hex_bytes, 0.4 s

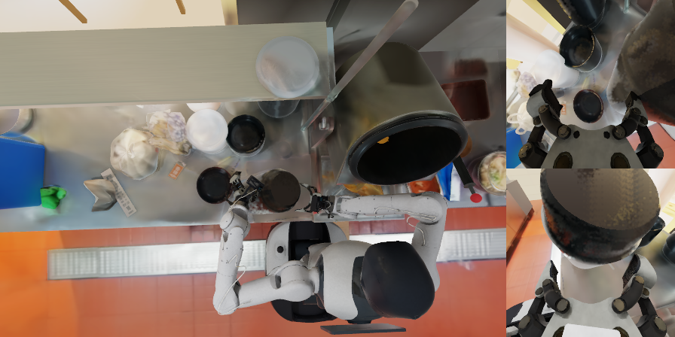R 204 1328 -44, -96 19 18, 19 -1 98, 121. L -21 1256 29, 19 67 72, 76 36 -53, 120. Camera 1579, 0 100 7, 100 0 0

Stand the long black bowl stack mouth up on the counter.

7BB80E7767E88118130008868717E47F37D285B000
